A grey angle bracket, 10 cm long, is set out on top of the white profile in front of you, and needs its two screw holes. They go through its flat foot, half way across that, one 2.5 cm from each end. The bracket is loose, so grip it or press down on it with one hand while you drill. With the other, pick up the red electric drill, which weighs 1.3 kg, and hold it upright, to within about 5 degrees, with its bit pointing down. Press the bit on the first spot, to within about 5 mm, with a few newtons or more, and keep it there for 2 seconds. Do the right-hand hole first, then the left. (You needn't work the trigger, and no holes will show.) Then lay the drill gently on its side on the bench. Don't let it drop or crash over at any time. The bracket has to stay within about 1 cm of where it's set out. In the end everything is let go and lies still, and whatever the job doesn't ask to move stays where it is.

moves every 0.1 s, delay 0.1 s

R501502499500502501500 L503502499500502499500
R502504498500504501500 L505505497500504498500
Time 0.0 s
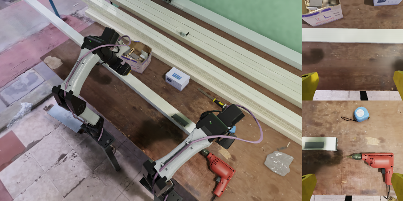C558 R573701339529589535576502434094 L466702428527590533576500435094

R504511495501509503500 L513511494500509495495
R506517491501514506500 L520514490501514492495
R509521488501520507500 L529516486502520488492
R510521486502524507500 L535516485503523485495
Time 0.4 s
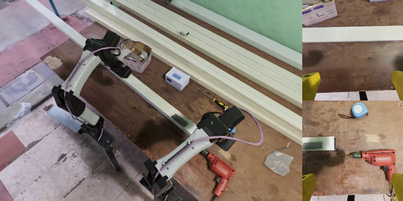C558 R574706338528590533570504429094 L469708427531591528572497431089

R511522486503526508500 L539516485504526483492
R511522485503528508500 L541516485504527482494
R512521486503528507500 L542515485505527482491
R512523486503528508500 L542514485505527481494
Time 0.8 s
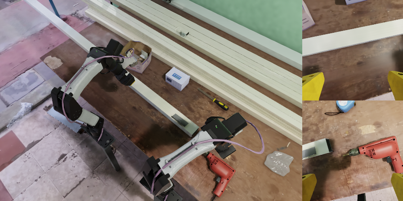C558 R577714334527593526550510414094 L477717421546587519555489417079

R512524486503528508500 L542513485505528480492
R512525486503528508500 L542513485505528480495
R512527486502528509500 L542513484505528480492
R513528486502528509500 L542514483505528480494
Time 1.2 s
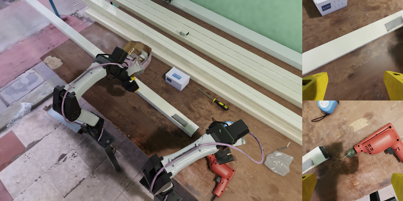C558 R580721329525594522525515404094 L487725417561579507532484407069

R513528486502528510500 L542516483504528480492
R512528486502528510500 L541516483503528480494
R512527486502528510500 L541515483503528480492
R511528486501528510500 L540514482503528480494
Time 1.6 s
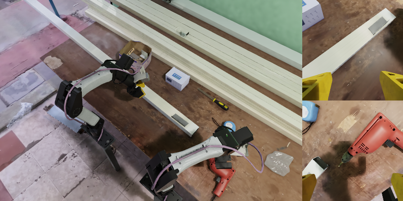C558 R584730325521596517494518402094 L499735411571569489502481402057

R510528485501528510500 L539515481503528479492
R509529485501528510500 L538515480503528479494
R509529485501528510500 L536516480502528479492
R509529485501528510500 L536515479502528479494
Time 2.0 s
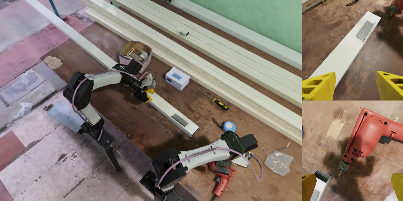C558 R588739321515598513466518408094 L510743407575559470475484404047

R505520489501520507500 L525506484502521483500
R503517491501517506500 L523503485502519483494
R501514493501515506500 L522499487502518483494
R501515493500514507500 L523501487501518484500
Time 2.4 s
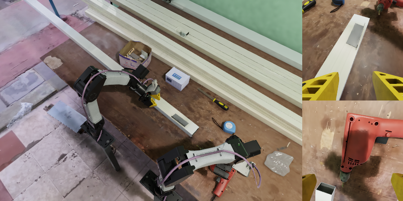C558 R590743318513598512450517415094 L516749403574553459459487410041

R499513494500510506500 L518499489500514487500
R497510495500508505500 L515496490500512488500
R496507496500506504500 L513495491500511489500
R496507496500505505500 L513497492499511490500
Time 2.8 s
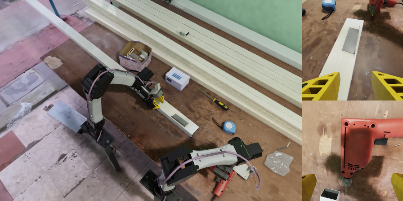C558 R592746317512599511442516420094 L520752401573548451448492415039

R495508497500504505500 L511498491498510491500
R495508497500504505500 L510498491498509492500
R495507497500503504500 L508496491497508493500
R495506497499503504500 L508496492497508493495
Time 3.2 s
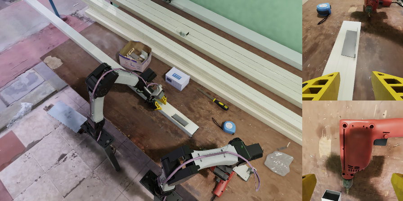C558 R592747317512599511440516422094 L523754399571545446442495419039

R494506497499502504500 L508497493497508493495
R494506497499502504500 L506497492497507494500
R494506498499501505500 L504496491496506495500
R494505498500501504500 L502495492496505496500
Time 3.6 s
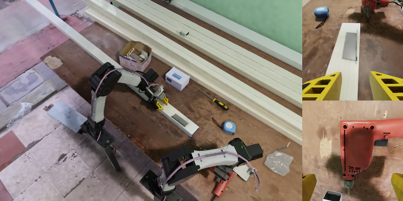C558 R592747317512599511439516422094 L525755399570543444438498422035

R495504498500501504500 L501494493496504496500
R496501498 L501495494496503497500
R497500499 L501495494495503497500
R498500500 L501496495496503498500
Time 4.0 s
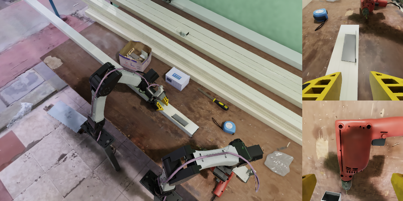C558 R591748316509599510438513423094 L526754398570541442436499423035

L500497496497502499500
L500498497
L499499499
L500500500
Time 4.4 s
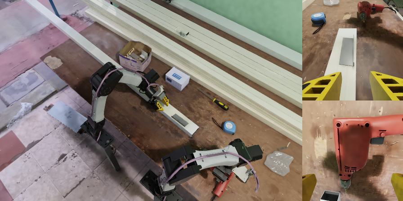C558 R591748316508599510438513423094 L526753397569538439435498424035

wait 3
R501502501 L502501499
R501506502 L505503497
R501516504 L511506493
R501527507 L516510490500500500500
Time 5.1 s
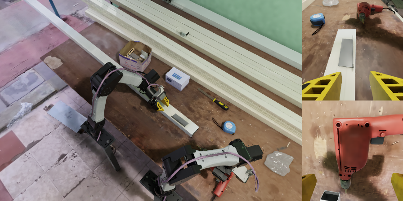C558 R591749316508599510437513423094 L527753396569538439434499425035

R501536508 L519516488500500501493
R504538510 L519520488500499502493
R507526510500499496500 L514517493500498503500
R509522510501499495500 L511516497501497502500
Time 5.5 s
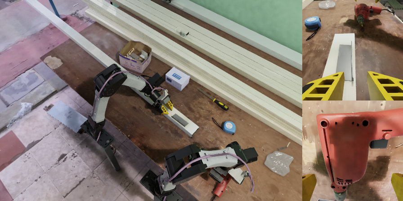C558 R589760317504599509436510424094 L532756391567537436431498427028

R509519509501499495500 L509515500502497502500
R507521507501499496500 L508516500502497502500
R505516506 L505515500502497503500
R505513506 L504514501502497502500
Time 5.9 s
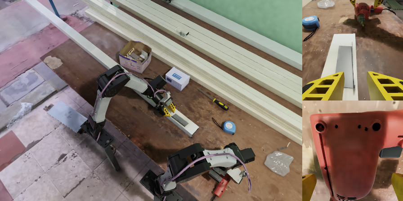C558 R591766318506599510437512424094 L535758389567536435431498428028

R505511506500499497500 L502513503502497502500
R503512505 L501514502502497502500
R501513505 L500514501502497503500
R501511504 L500513501502497503500
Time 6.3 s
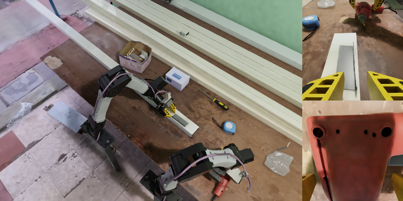C558 R592769319507599510437513424094 L536759389567536436431499427028

R501511504 L500513501502497503500
R502511504 L500514502501497503500
R501509503 L500513502501497503500
R500506503 L499512502501497503500
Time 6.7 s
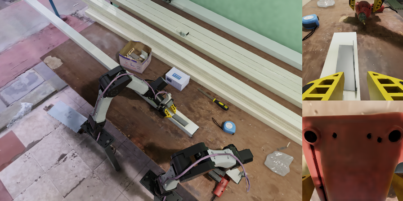C558 R592772319507599510437513424094 L537760389567536436431498427028

R500504503 L499510502502497503500
R499503503 L499509501502497502500
R499503502 L499509501502497502500
R498503502 L499508502501498502500
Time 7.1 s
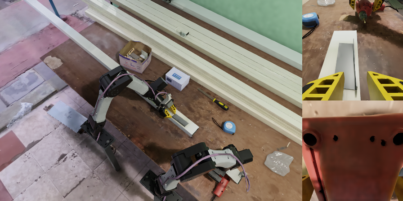C558 R592772319508599511437513424094 L536762389568537437432498426028

R499502501 L501504502
L501502502
hold
hold
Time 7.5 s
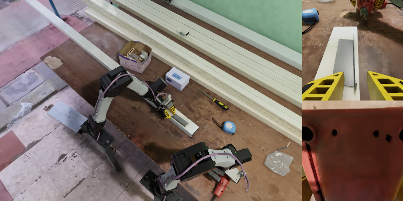C558 R592773320508599510438513423094 L536763389568538438433498426028

hold
hold
hold
R500499500500500500460 L500500501500500500473
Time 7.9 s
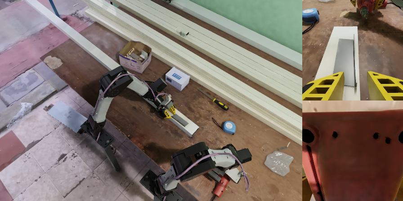C558 R592773320509599510438513423094 L536763389568539438433498426028

R500499500501500500460 L501501501500500500473
R500500500501500500460 L501501501500500500490
R499500500500500500460
R500500500500500500460
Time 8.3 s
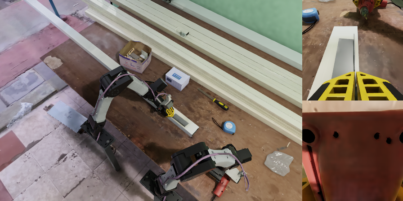C558 R592773320509599510438513423074 L536763389568539438433498426002

R500500500500500500460
hold
hold
hold
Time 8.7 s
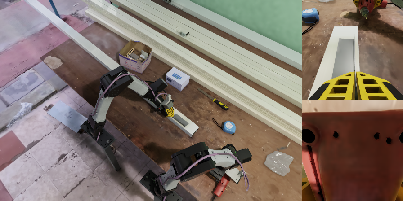C558 R592773320509599510438513423074 L537763389568538438433498426001

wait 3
R500495500
R501491501
R501479501
R501468501501500499490
R500456504501498497490
R504445508503496493490
R510438516505493485490
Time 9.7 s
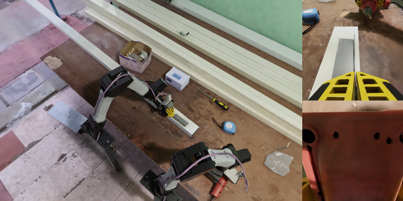C558 R587771319501600508437507422074 L537763389568538438433498426001

R515435522508490478490
R517438527510487473490
R515443528510486472490
R510451527510485473490
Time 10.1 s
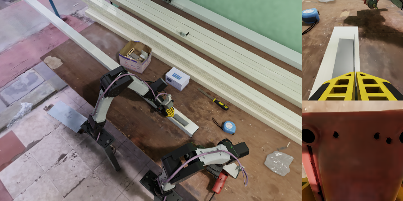C558 R586761324513598513447518417074 L537763389568538438433498426001

R510453528510485474490
R514451529511484472490
R519446532513484469490
R522442535514484466490
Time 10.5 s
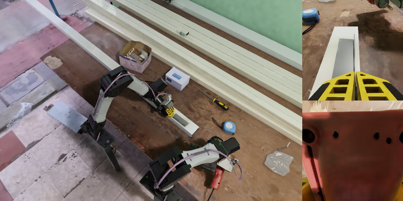C558 R579758328519597518461524411074 L537763389568538438433498426001

R523440537515484465490
R524437539516484464490
R530440534515488467490
R536443529515492470490
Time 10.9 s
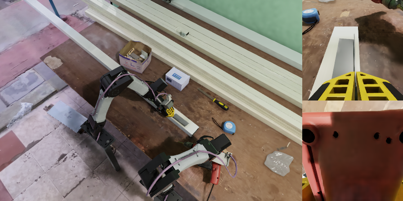C558 R574755332525594524476530408074 L537763389568538438433498426001

R540445526514495472490
R538440532516492469490
R537439531516492469490
R537439531516492470490
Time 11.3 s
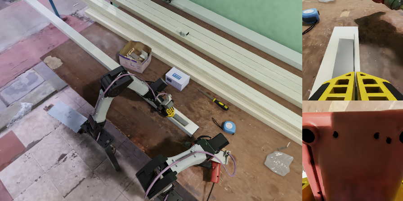C558 R574755332527593525478531408074 L537763389568538438433498426001

R539440529516494471490
R540441528516495472490
R539442528516496473490
R539441528516496473490
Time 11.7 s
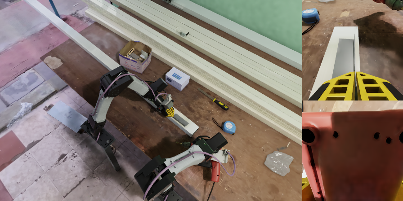C558 R574754333528592527481532407074 L537763389568538438433498426001

R539443528515496474490
R535441534517493471490
R530441539517490469490
R524442541518487467490
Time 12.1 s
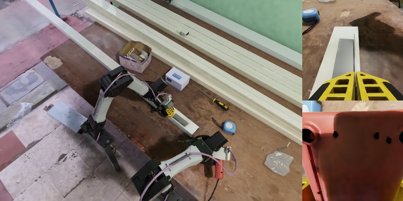C558 R577746337538586535492540409074 L537763389568538438433498426001

R520445541517486467490
R518449538517487468490
R515452537517487469490
R514454535517488470490
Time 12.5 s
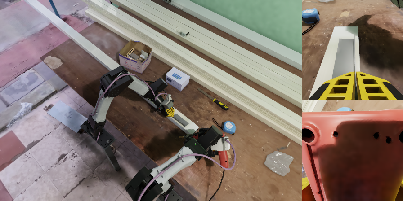C558 R576738344547575546512547412074 L537763389568538438433498426001

R514452534517489471490
R517452531517491473490
R519451529518493474490
R521453526518496477490
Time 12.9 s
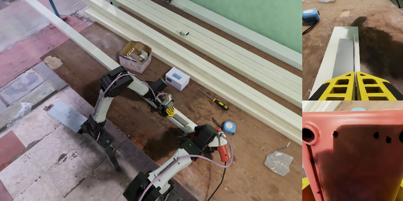C558 R574735348548569554527547416074 L537763389568538438433498426001

R521455523517498479490
R520457521516499481490
R520458520516499482490
R521459519516500482490
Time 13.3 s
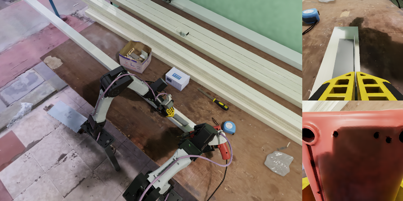C558 R574735349549567555530547417074 L537763389568538438433498426001

R521459519517500482490
R521459519516500483490
R520460518515500484490
R519461517514500485490
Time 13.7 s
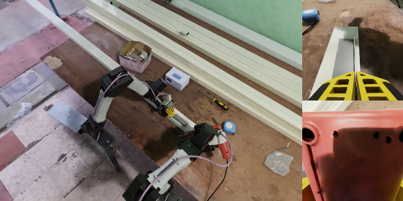C558 R574734350550565557531548418074 L537763389568538438433498426001

R518463516514500486490
R516466514513500487490
R514469513511500488490
R512473511510500490490
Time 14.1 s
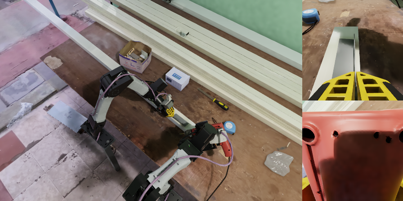C558 R576731352553560559533550420074 L537763389568538438433498426001

R511476509509500491490
R509479508508500492490
R508479508507500492490
R508480509507500492490
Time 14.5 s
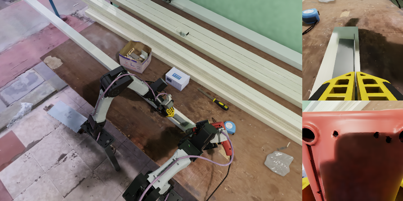C558 R577730352554558561534550421074 L537763389568538438433498426001

R509480508507500492490
R509480508507500492490
R508479509508499491490
R507478511508498489490
R504474516510494485490
R500472521511491482490
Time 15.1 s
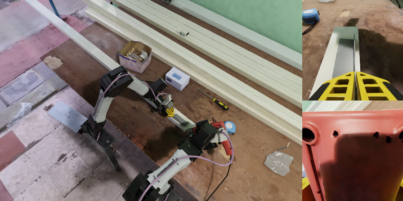C558 R577729352555557561536550421074 L537763389568538438433498426001

R495469526512487478490
R492466531513485475490
R491463532515483472490
R491459532516483471490
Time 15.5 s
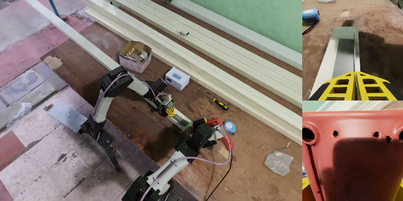C558 R574728358553547570552548429074 L537763389568538438433498426001

R491456531517484470490
R490452531517484469490
R489450531518483469490
R488451531518482469490
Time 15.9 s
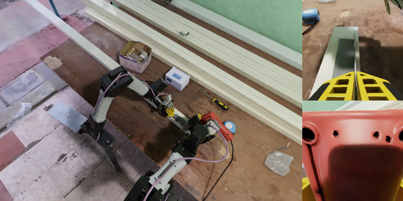C558 R570725364549533581570540441074 L537763389568538438433498426001

R488455530517482469490
R485459529517482470490
R483461528516482470490
R481460527516482470490
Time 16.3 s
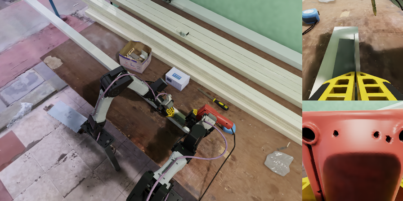C558 R567722371541519589585529455074 L537763389568538438433498426001

R480459526517482470490
R479458524518482470490
R479460522517482471490
R479463521517483472490
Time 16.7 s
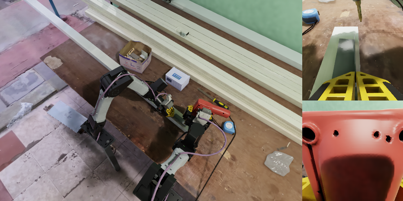C558 R564719378530510595594517469074 L537763389568538438433498426001

R482466515515487477490
R484471512515489480490
R487474509514491482490
R490476507514493484490
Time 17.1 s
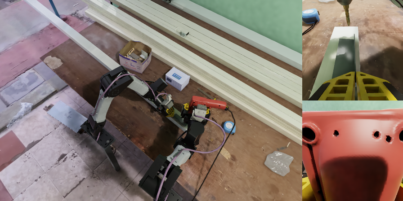C558 R560718383518502598598503482074 L537763389568538438433498426001

R492481504512495488490
R492484502511496490490
R493487500510497491490
R494490500509498492490
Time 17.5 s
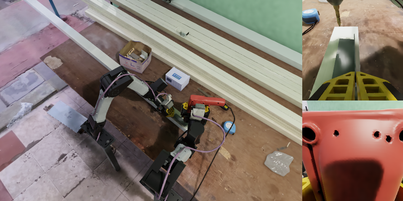C558 R559717384514497599599499485074 L537763389568538438433498426001

R494492499508498494490
R495493499508498495490
R495491499508498495490
R495489499508499495490
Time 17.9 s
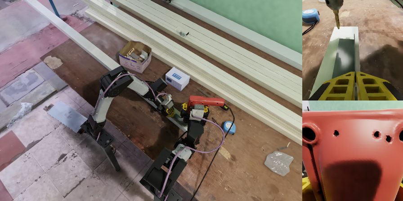C558 R559719384513497599599498487074 L537763389568538438433498426001

R496487499508499495490
R496487499508499495490
R496487499508499495490
R496488499508499495490
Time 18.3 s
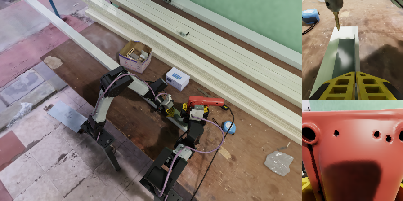C558 R559719384513497599599497487074 L537763389568538438433498426001

R496488499507500495490
R496485498508500495490
R497479498509500494490
R500476498510500494490
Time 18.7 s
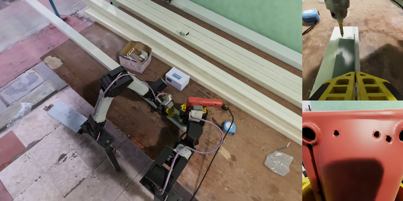C558 R558722384512498599599498488074 L537763389568538438433498426001

R501476498510501494490
R501475498510501494490
R501475498510501493490
R500474498510500493490
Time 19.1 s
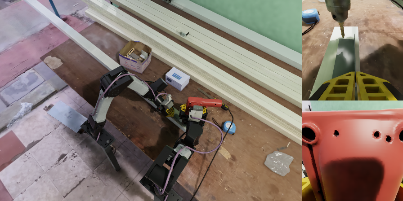C558 R558722384512499599599499488074 L537763389568538438433498426001

R500474498510500493490
R500474498510500493490
R500474498510501493490
R499474498510500492490
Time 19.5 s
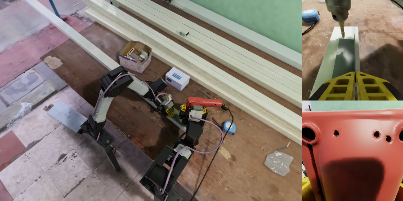C558 R558722384512499599599500488074 L537763389568538438433498426001

R499474498510500492490
R499475498510500492490
R499475498510500492490
R499474498510500492490
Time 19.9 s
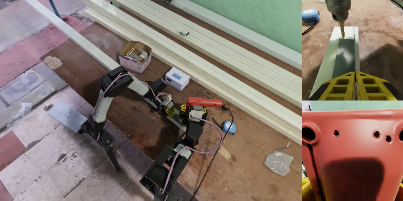C558 R558722384512499599599500488074 L537763389568538438433498426002

R499475498510500492490
R498475499510500492490
R499475499510500492490
R499475498510500493490
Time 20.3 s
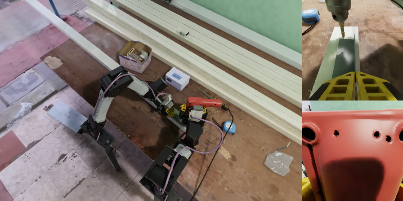C558 R558722384512499599599500488074 L537763389568538438433498426002

R499475498510500493490
R499475498510500492490
R498475498510500492490
R499475498510500492490
R499475498510500493490
